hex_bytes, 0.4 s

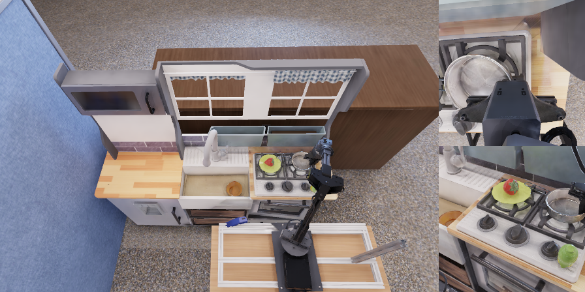R 388 1011 547, -7 100 0, 99 7 -9, 7. Camera 1057, -3 84 54, 100 3 0

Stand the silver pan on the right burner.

80C8738717FD7CF7E29D6
